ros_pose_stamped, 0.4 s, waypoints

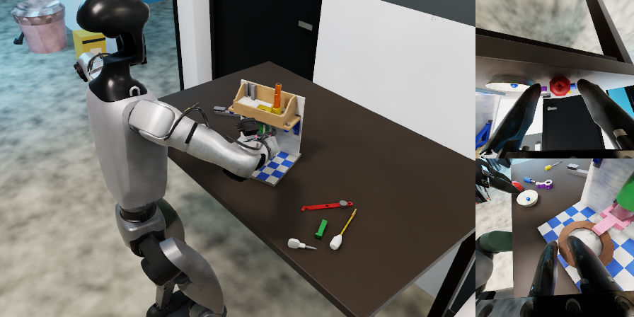R 293 -37 61, 12 77 -63, 99 -14 3, 15. L 179 236 25, 63 25 -74, -37 93 0, 55. Camera -293 -829 783, 47 65 -60, 81 -58 0
right_pose: {position: {x: 0.2931, y: -0.0371, z: 0.0611}, orientation: {x: -0.676, y: -0.598, z: -0.333, w: 0.272}}
right_gripper: {position: 0.0149}
left_pose: {position: {x: 0.1791, y: 0.2363, z: 0.0245}, orientation: {x: -0.177, y: 0.915, z: 0.067, w: 0.356}}
left_gripper: {position: 0.0554}

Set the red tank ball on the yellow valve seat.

right_pose: {position: {x: 0.2890, y: -0.0425, z: 0.0579}, orientation: {x: -0.679, y: -0.599, z: -0.322, w: 0.275}}
right_gripper: {position: 0.0000}
left_pose: {position: {x: 0.1796, y: 0.2357, z: 0.0244}, orientation: {x: -0.177, y: 0.915, z: 0.067, w: 0.355}}
left_gripper: {position: 0.0134}
